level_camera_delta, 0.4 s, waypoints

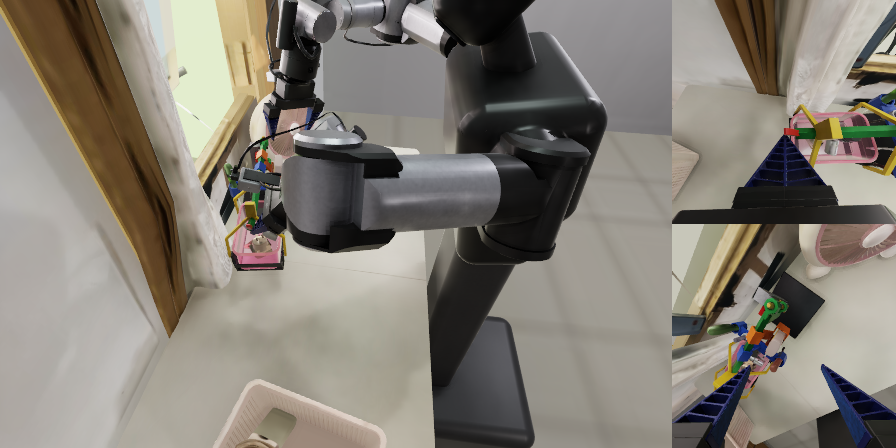R -116 556 880, -25 97 -3, 76 22 61, 103. L -172 606 573, -70 71 -2, -4 -2 100, 0. Camera 828, 1 71 70, 100 -1 0

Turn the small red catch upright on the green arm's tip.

R500500500499501499501 L497486509500500500500
